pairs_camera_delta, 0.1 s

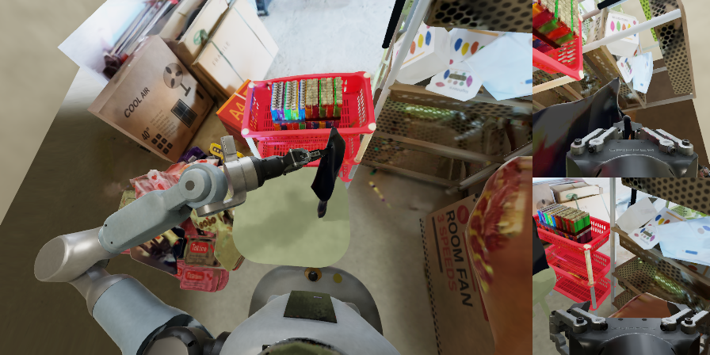R 657 47 358, -21 -45 87, 89 -46 -3, 104. L 144 -61 537, 92 -27 29, 24 -23 -94, 9. Camera 1330, -19 -37 -91

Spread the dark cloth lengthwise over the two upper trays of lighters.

L: position x=+3 y=-15 z=-16 rotation rx=+0.1 ry=+0.4 rz=-1.8 grip=-9
